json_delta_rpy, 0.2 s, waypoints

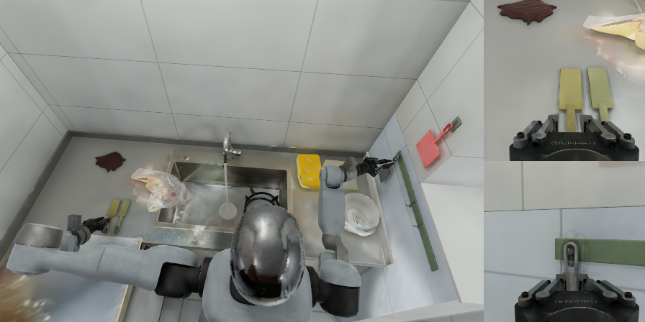R 583 -585 466, 32 -95 1, -95 -32 0, 14. L 299 705 237, 67 0 -74, 0 -100 0, 29. Camera -149 42 1443, 57 3 -82, 8 -100 2

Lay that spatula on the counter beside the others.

{"right": {"position": {"x": 0.2, "y": 19.3, "z": 9.2}, "rotation": {"roll": -0.1, "pitch": -0.5, "yaw": 1.8}, "grip": 0.00}, "left": {"position": {"x": -6.9, "y": -6.1, "z": 28.5}, "rotation": {"roll": -0.5, "pitch": 0.0, "yaw": -0.2}, "grip": 0.29}}
